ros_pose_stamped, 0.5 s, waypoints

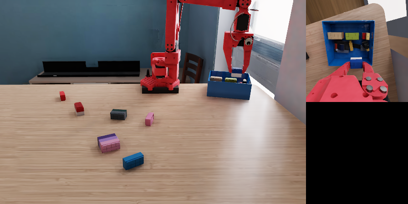R 48 193 77, 0 0 -100, 29 96 0, 23. Camera 653 -26 238, -92 1 -38, 1 100 0
pose: {position: {x: 0.0485, y: 0.1926, z: 0.0769}, orientation: {x: -0.145, y: -0.989, z: 0.000, w: 0.000}}
gripper: {position: 0.0232}

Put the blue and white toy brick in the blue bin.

pose: {position: {x: 0.0518, y: 0.1907, z: 0.0533}, orientation: {x: -0.145, y: -0.989, z: 0.004, w: 0.001}}
gripper: {position: 0.0126}
